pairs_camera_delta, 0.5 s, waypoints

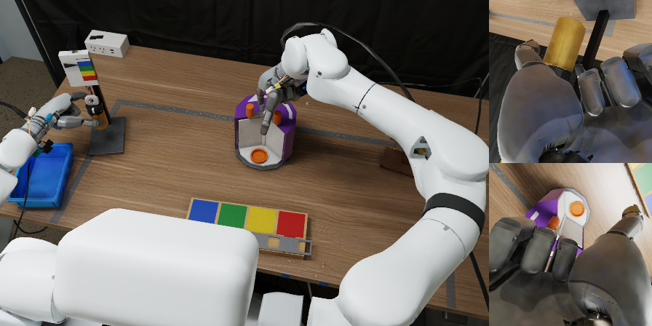R 61 -105 1126, -6 80 59, 0 59 -81, 93, tips -35 -103 244, -33 -217 244, -3 -139 141, 17 -141 135, 35 -148 125. L -415 -134 1286, 66 21 72, -37 -74 56, 65, tips -68 128 225, -67 206 226, -30 149 127, -9 151 124, 10 157 116. Camera 1093, 0 -58 -81

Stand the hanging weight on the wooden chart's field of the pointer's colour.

R: position x=+5 y=+16 z=+23 rotation rx=+0.1 ry=+0.0 rz=+0.0 grip=+1 thumb thumb_x=+0 thumb_y=+0 thumb_z=+0 index index_x=+0 index_y=+0 index_z=+0 | L: position x=+1 y=+1 z=+1 rotation rx=+0.0 ry=+0.1 rz=+0.0 grip=-41 thumb thumb_x=+6 thumb_y=+14 thumb_z=-1 index index_x=+5 index_y=-13 index_z=+0 ring ring_x=+0 ring_y=+0 ring_z=+0
